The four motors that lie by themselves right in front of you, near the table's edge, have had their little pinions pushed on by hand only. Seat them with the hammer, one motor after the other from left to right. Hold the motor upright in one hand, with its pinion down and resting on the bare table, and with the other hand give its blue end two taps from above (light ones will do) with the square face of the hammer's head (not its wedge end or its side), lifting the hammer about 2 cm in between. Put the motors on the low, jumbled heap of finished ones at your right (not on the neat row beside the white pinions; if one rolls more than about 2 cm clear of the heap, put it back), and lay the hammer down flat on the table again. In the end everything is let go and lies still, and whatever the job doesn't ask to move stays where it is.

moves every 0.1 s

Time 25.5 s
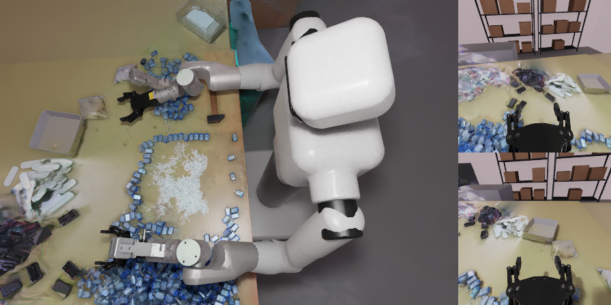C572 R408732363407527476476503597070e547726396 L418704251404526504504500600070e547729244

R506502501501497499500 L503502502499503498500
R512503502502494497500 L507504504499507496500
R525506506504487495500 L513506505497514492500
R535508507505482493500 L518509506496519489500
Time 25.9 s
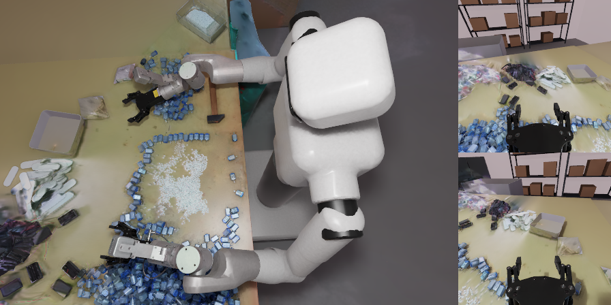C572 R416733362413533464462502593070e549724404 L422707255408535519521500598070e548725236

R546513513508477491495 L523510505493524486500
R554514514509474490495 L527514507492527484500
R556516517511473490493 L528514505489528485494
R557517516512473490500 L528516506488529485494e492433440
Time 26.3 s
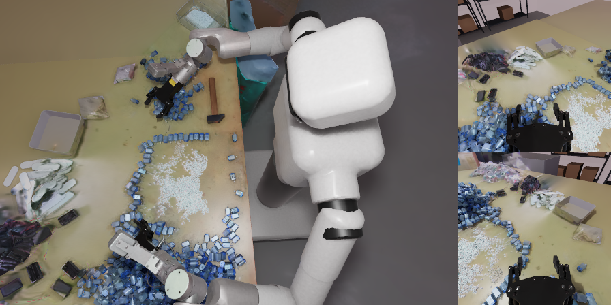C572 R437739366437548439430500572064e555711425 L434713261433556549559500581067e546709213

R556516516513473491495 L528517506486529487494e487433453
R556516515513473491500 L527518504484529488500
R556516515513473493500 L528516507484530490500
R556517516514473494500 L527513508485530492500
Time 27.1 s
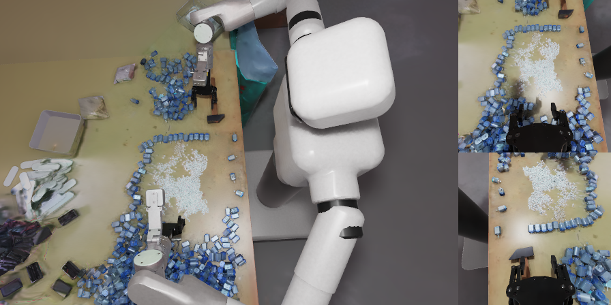C572 R481750376497578437400499503054e555681446 L459727271497587548600501503057e529676202

R532508507508485499500e492466511 L528515508485532501495
R523506506506490499500 L530514511486533503500
R512504503503495499500 L531515513488534504500
R505502501 L532516513489535504500
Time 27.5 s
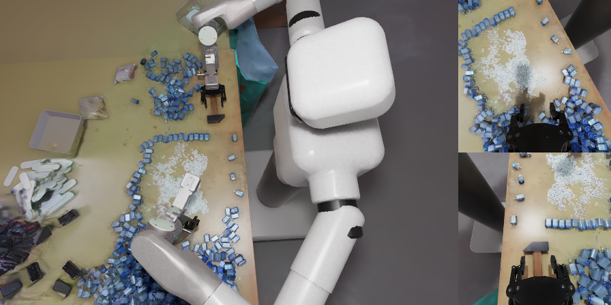C572 R488752377505582443400500491054e553673449 L471734275512595529590502457054e522664204

Re495490502 L532517513491535505495
Re494488503 L533516514492535505495
L535517515494535505494e486487511
L535517516495535505500e485487512
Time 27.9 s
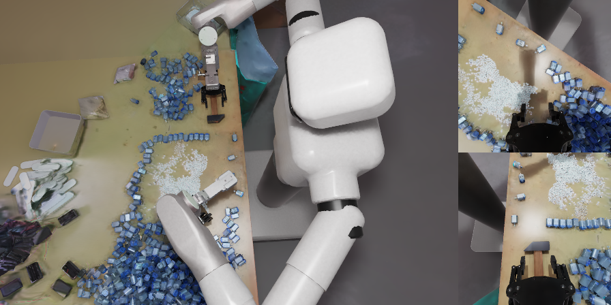C572 R489752378505582443400500491054e551671449 L482740280514598514563502422049e517659208

L534517514496535505495
L534517515497536505500
L536518515498536504500
Re495491502 L538518516499536503500e482489520
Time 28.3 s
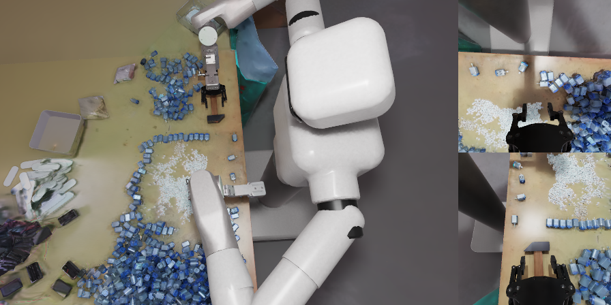C572 R489752377505582443400500491054e551670449 L496748287510600502511501401044e510658214

Re495491502 L537518516500536502495e480486523
L535517512499536503495
L532516512499531502495
L531515512500528500500e482495526
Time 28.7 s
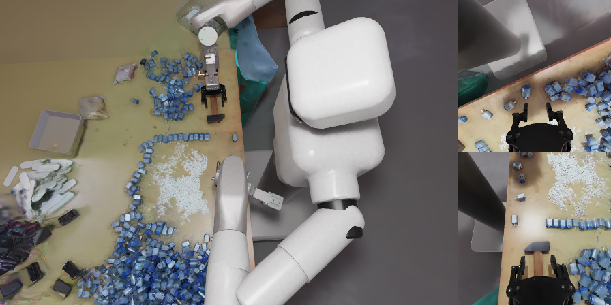C572 R489752378505582443400500490054e550668449 L507753292505600498469500405039e504656221

L522511508500520500500e486490523
L513506503499513501500
L506502501500506500500
L503501500
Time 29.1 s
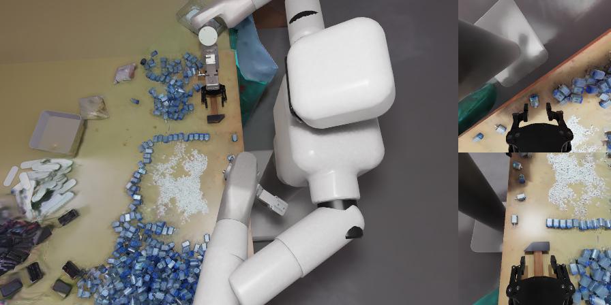C572 R489752377505582443400500491054e550668449 L513756295504600498450500414038e500654228

hold
hold
hold
R499507503500500500495 L497508503501495502500
R498514507500500500495 L494515508502491504500
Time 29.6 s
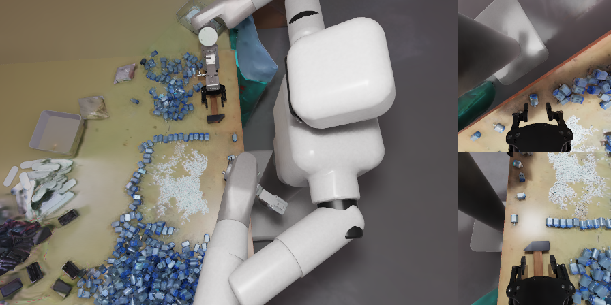C572 R489754378506582443401500490051e550670449 L512758296502600499454500411038e499655228

R498525507500500500494 L497523508502492505500
R497531505 L498527506503494505500e493514511
R498524501 L502521502502497503500e495508508
R498515499 L502512499
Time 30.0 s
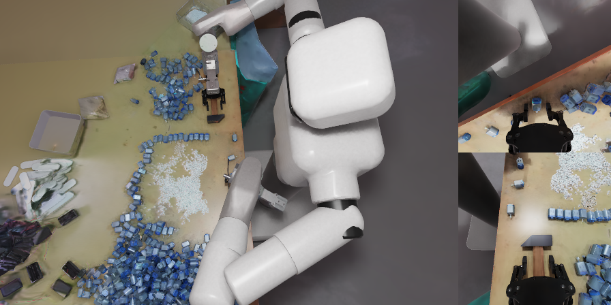C572 R488764380505582444401500490047e551678447 L511767298496600502460500408038e498660230

R499507500 L502505500
R500503500
hold
Re497497501
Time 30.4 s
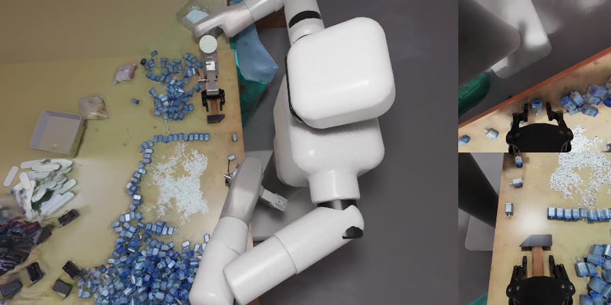C572 R488765380505582443401499490047e551680447 L511767298496600502460500408038e497661231

Re497497501
L500502500
L500503500
L500502500
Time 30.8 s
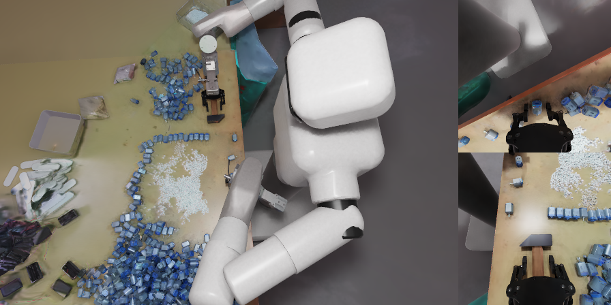C572 R488765380505582443401499490047e551679447 L511768298496600502460500408038e497661231

hold
hold
hold
L501502500
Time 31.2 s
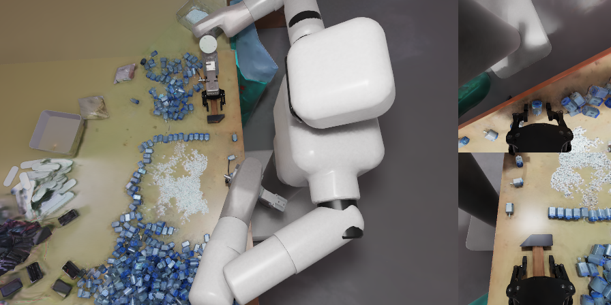C572 R488765380506582443401500490047e551679447 L511768298496600502460500408038e497661231

L501503500
L500502500
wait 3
L500502500
L500503500
L500503500
L500501499
hold
L500500499
R500504500500500500494 L499499499
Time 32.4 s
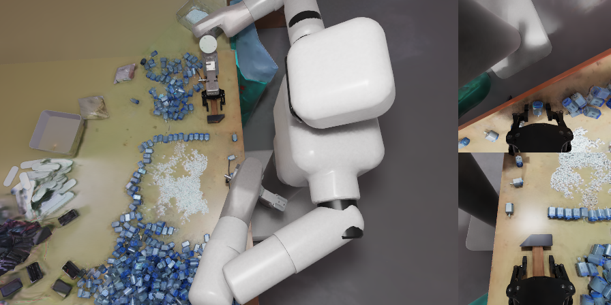C572 R488765380505582443401500490046e551679447 L511769298496600502460500408037e497661231

R500508500500500500494 L499497499
R500506499499500499464 L499497499500499500473
R500502498499500499467 L499498500500499501473
R500500499500500500479 L499499500500500501482
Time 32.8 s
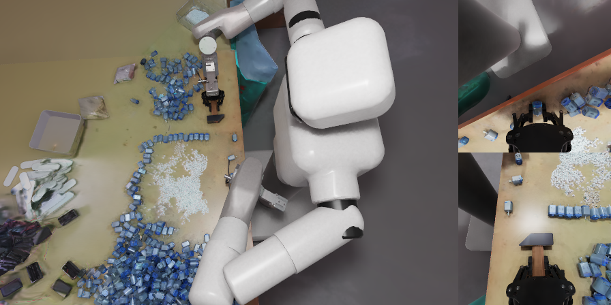C572 R488767380506582443401500490024e551681446 L511768298495600502461500408019e497661231

R501500499500500500486 L500499500500500500492
R501500499500500500486 L500499500500500500492
R501500499500500500486 L500499500500500500492
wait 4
L500496500499500497490
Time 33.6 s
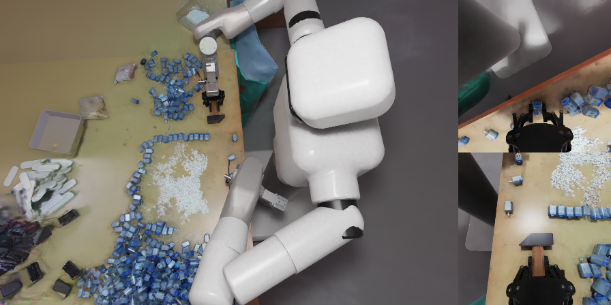C572 R488767380506582443400500490024e551681446 L512768298497600502461500408019e497661231

L500492500498499494490
L497489501497493491490
L497487501496489487490
L496488502496483484490
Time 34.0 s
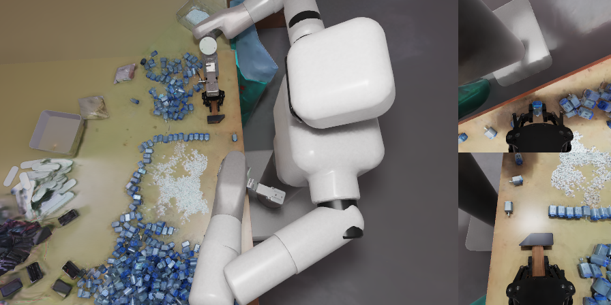C572 R488767380506582443400500490024e551681446 L513764297511599498468501405019e497659231

L495489503496478482490e499492503
L495492503497475481490e500494500
Re497494502 L494494502498473482490
Re496494502 L496496500500472482490
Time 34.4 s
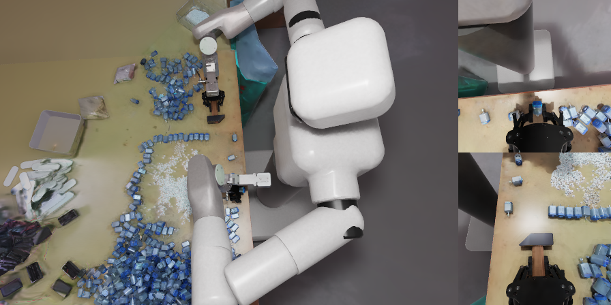C572 R488767380506582443400500490024e550680446 L513759299542591505508502400019e498658230

L498497500503472481490
L498498501505471482490
L498498501505471483490e515508478
L499498502507470484490e519508474
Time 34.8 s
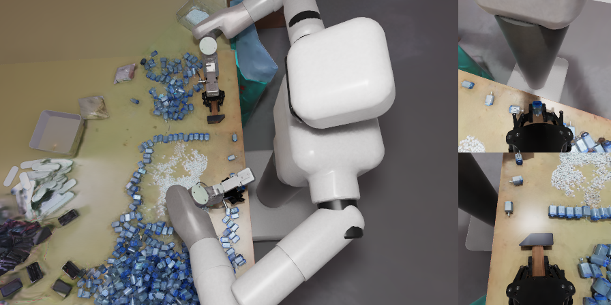C572 R488767380506582443401500490024e550679447 L513757301556576532548502412019e504662220

L499499500508470486490
R499496500 L500500499509470487490
R500491500 L501500500510469488490
R501482495499502496490 L502501500511469490490
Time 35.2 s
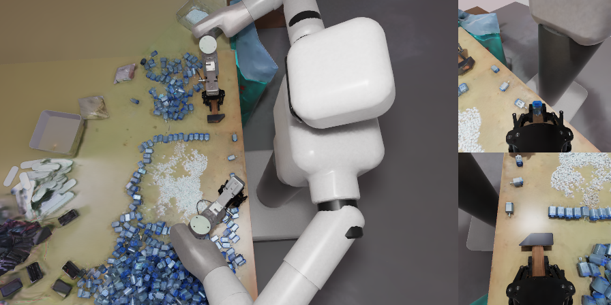C572 R489765380507582443400502491024e550678447 L511756302546560566581503441019e517667208

R503476490499503492490 L503501500511469491490
R506470481498505486490 L503501500511468493490
R507466474496507480490e485506497 L503502500510467494490e550512475
R510469465495508475490e479516493 L505503499509467496490e549511480
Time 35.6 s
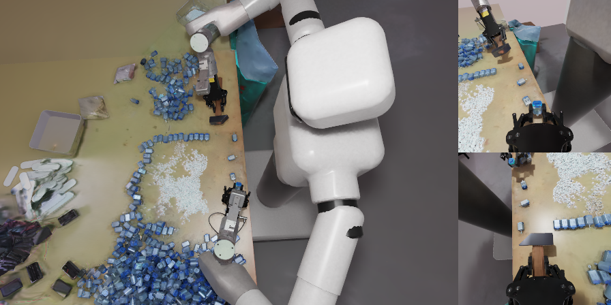C572 R494754372523576440404528500024e546680446 L510755303513545588599503484019e534671198

R510473462495509473490 L504503500509467497490
R511479455494511472490 L505504501508468498490
R514484453494511470490 L507506500507468498490
R518488452494510469490e481522485 L508506501506467498490
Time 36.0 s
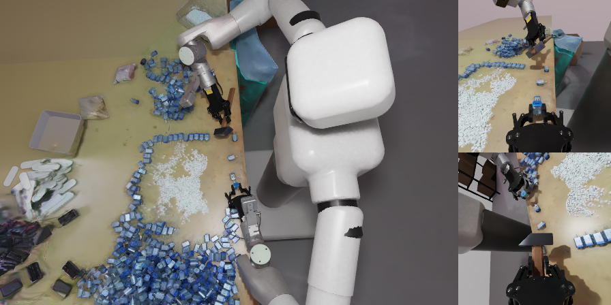C572 R499748358540561432422562510024e540689441 L508756303474535590596503526019e546673195

R518490452494510470490e484520485 L508508501505467498490
R518493454495510470490 L510508503506470500490e503535509
R519492453494511469490 L511509505507472501490e501546515
R521494452494510470490 L509512505510478504490
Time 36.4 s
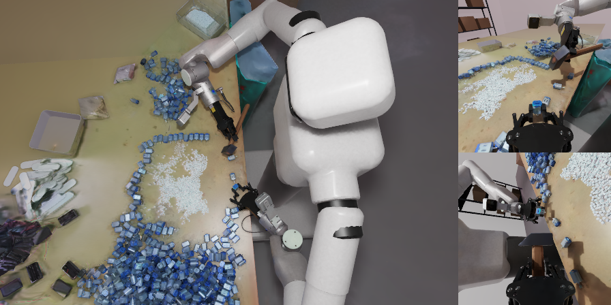C572 R508744338550533420464592515024e536700433 L508758302432524569571502570019e547688199

R521495453495509472490e499519484 L509514505512485508490
R519497453495507479490e492510489 L506517503510493508490
R517503455498505484490 L506517503508498508490
R513504460499502492490 L502512501504499505490
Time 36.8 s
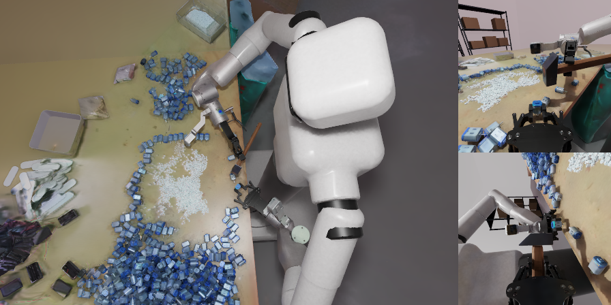C572 R515745320548517414491599514024e536707427 L510762303423506564564501577019e547702207

R509503465498500497490e493513483 L502509501502499501490
R506501475e489505490 L501504500e509504501
R503501484 L501502501e509502499
R500499492
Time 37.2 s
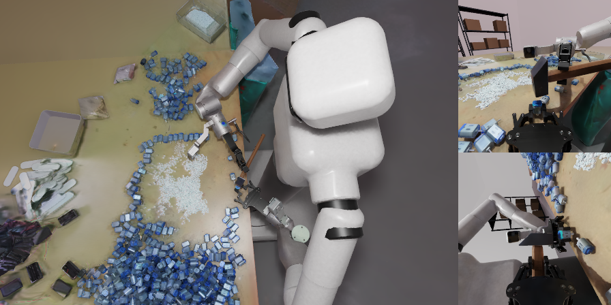C572 R517746311549515414493599513024e534710423 L510764303423505563563500577019e549705208

R500497496
R499497498
R499498499
R500497499
R500497499
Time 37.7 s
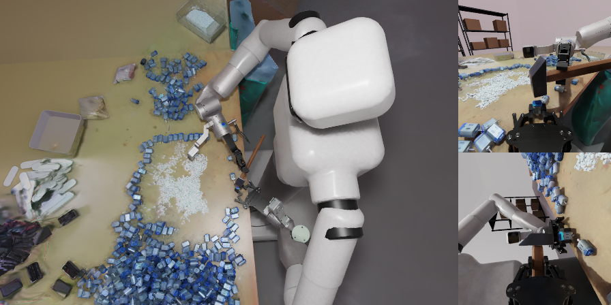C572 R517746311549515414493599513024e534710423 L510764303423505563563500577019e549705208

R500498499
hold
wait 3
R500498497
R501497495
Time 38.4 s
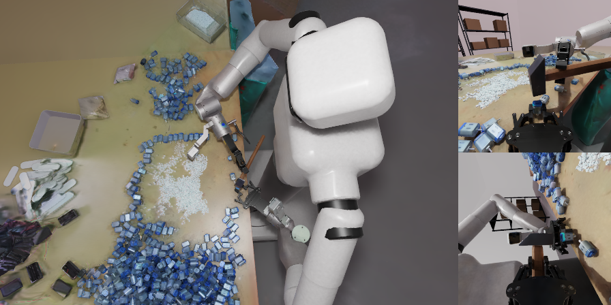C572 R517746310549514414493599513024e534711422 L510764303423505563563500578019e549705208

R501513496
R502530498e484497497
R501522500e482492501
R499505503
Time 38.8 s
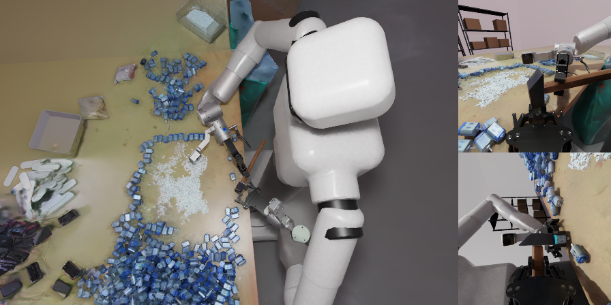C572 R518751309549513414493599511024e530710422 L510764303423505563563500578019e549705208

R497487503
R500474502
R501480501e494488510
R502494502e493491506
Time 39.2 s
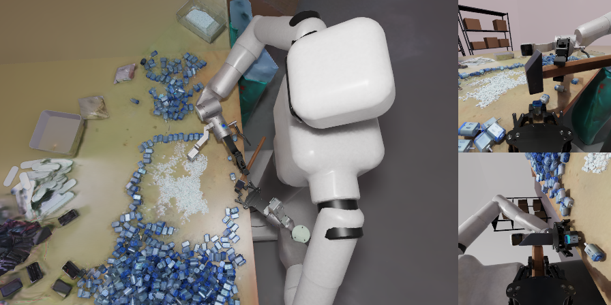C572 R517744309549513414493599511024e529707424 L510764303423505563563500578019e549705208

R500519503
R499532501
R500523500
R500504499e491494501
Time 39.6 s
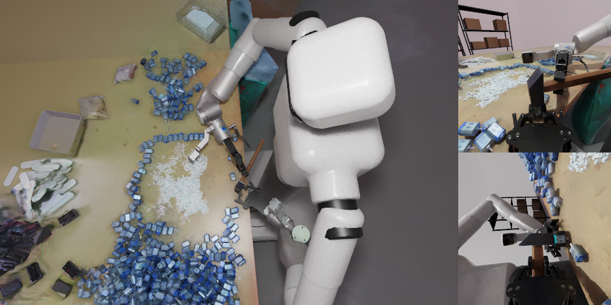C572 R517751309549513414493599511024e527707423 L510764303423505563563500578019e549705208

R500486501e491487509
R500472503
R500478502
R500494502
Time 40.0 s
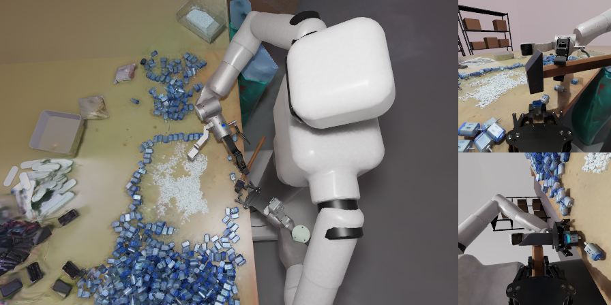C572 R517744309549514414493599512024e525704426 L510764303423505563563500578019e549705208

R500502502
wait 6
R499499507
R497497515
R494494530500506500490 L499496500
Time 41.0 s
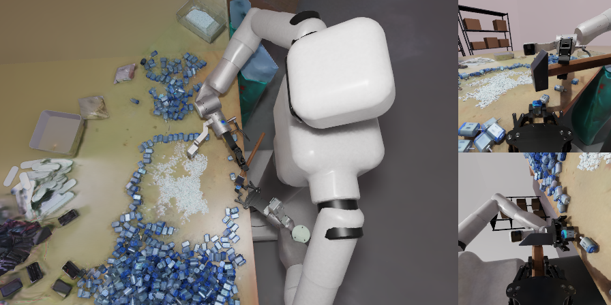C572 R516743314548514413493599512024e527700429 L510764303423505563563500578019e549704208

R491493541501511500490e517466534 L499492500
R490498556503519499490e531452543 L495484506498502499490
R489501564504525499490 L492477513497503497490
R489505569505531498490 L483468524496504496490
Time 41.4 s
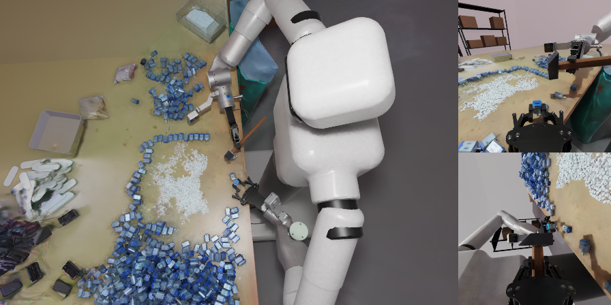C572 R509742334519516403497599516024e538682443 L507757307425510565565500576019e547700205

R491507569505533498490 L477465532495505494490e492483492
R494508569505534498490 L471462540494507493490e487487496
R495508569505534497490 L467463543494507493490
R497508561505530497490 L465464546494508494490
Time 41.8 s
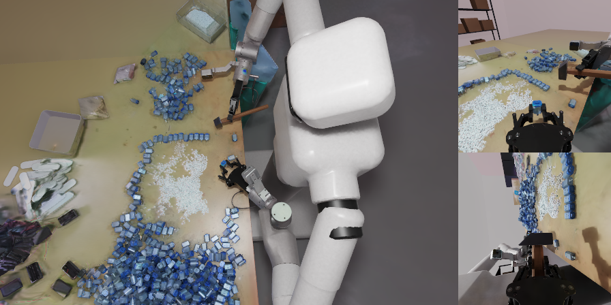C572 R503743361470521407506598520024e547660450 L496746322433527569572499570019e540696205

R498508552504525498490 L465466550493508495490
R500504535502517498490 L464470552492509495490
R501504523502511498490 L464473554492509495490
R501501511501506500490 L461481553492509495490e453508543
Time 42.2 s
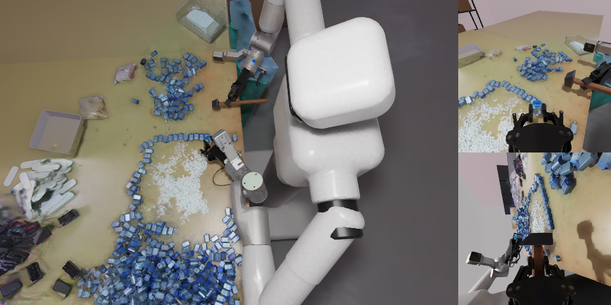C572 R501745375450525417513597521024e547654450 L482739342446544572580499560019e522698217

R502499502 L460487554491509495490e455506550
R501499499 L459497552490508495490
R501499499 L460501554490508495490
L461510552489508495490
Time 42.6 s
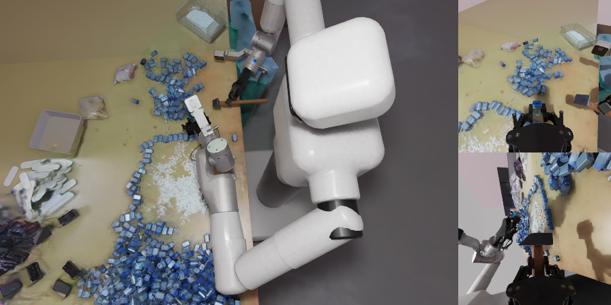C572 R501745375449525418513597521024e547653450 L469739360458558570586499551019e506698235

L461514551490508496490
L464519546490507496490
L467523543489506496490
L474525533491505497490e492490556
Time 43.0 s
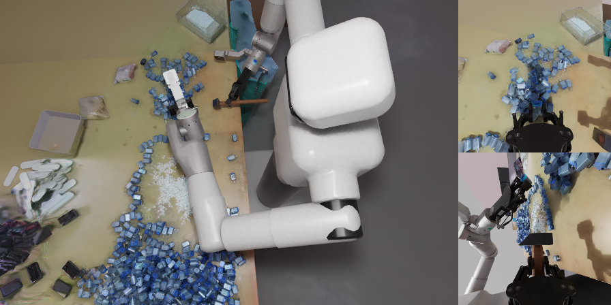C572 R502745375449524418513597521024e547653450 L454747381471571565591500540019e496691262

L480525525493503498490e499495546
L489524513496501498490
L496520506
L499515500
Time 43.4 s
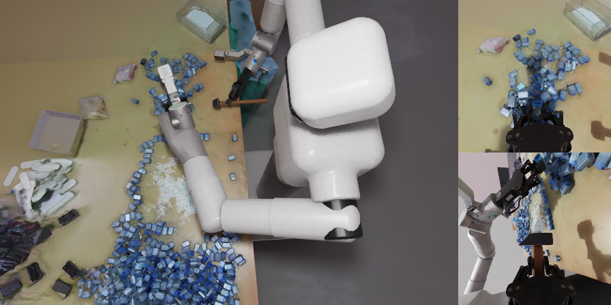C572 R502745375449524418513597521024e547653450 L449755386473574562592500539019e496690273

L502512500
L502506501500501499514
L502504500500501499510
L501502499499500500507
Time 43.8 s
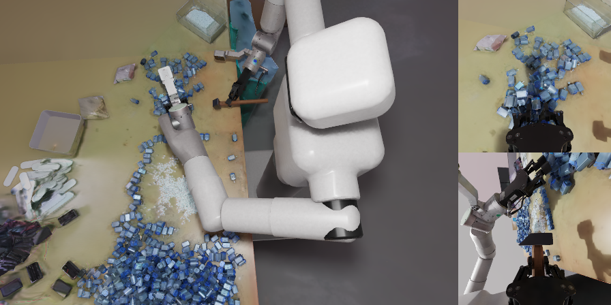C572 R502745375449524418513597521024e547653450 L450757386474574562592500538027e496691274

hold
hold
hold
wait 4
L500496500
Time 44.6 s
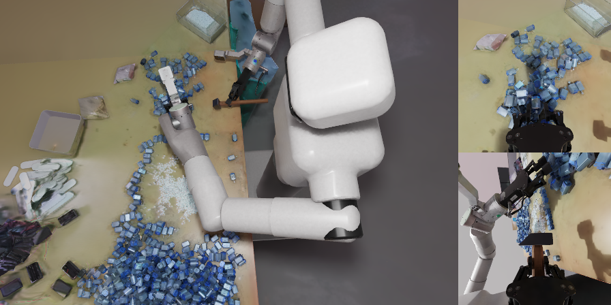C572 R502745375449524418513597521024e547653450 L450757386474575562592500538028e496690273

L500492500
L504487494499500500500
L507485486497500499500
L516488474493501497500
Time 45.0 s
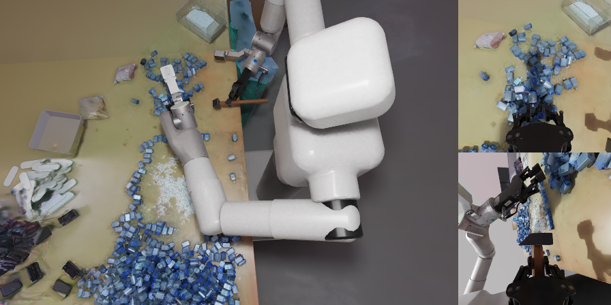C572 R502745375449524418513597521024e547653450 L453754383476577560593500538028e495689271

L523491465491501497500
L529496457489501496500
L534500452487502495500
L536502450487502495500
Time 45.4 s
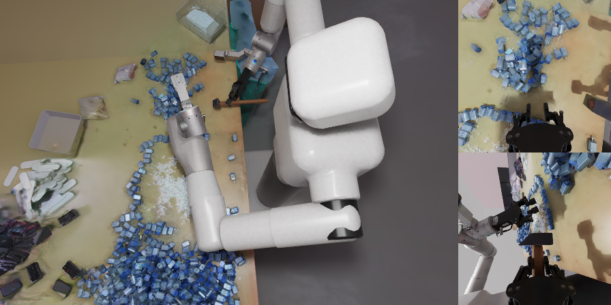C572 R502745375449524418513597521024e547653450 L467753364483588544593500536028e495688259

L536502450487502495500
L537503450487502495505e500491475
L537503451487502495505e495477477
L533504447485502497505
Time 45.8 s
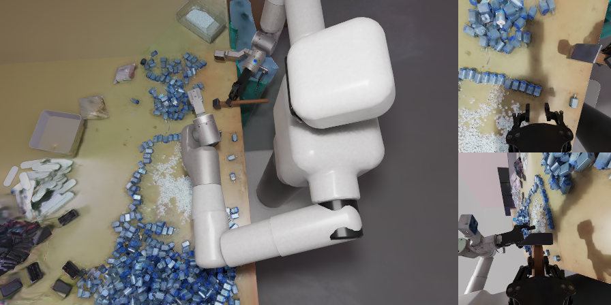C572 R502745375449524418513597521024e547653450 L482754347492595529594498533031e495686251

L532503447485502497500
L534503448485502497500e492458487
L532503448485502497500e492452491
L526503452486502498500
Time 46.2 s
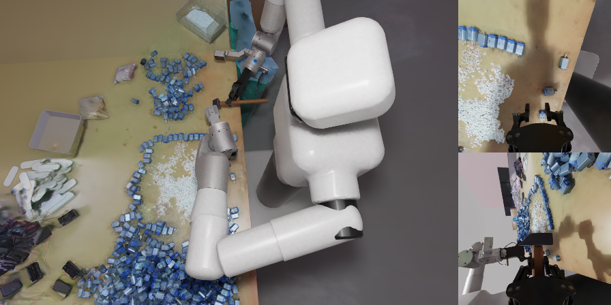C572 R502745375449524418513597521024e547653450 L499756324499600506595499531033e492671246

L523502458488502498500
L517501471492501499500e498469502
L510501481495501500500e498470506
L502500490497501501500
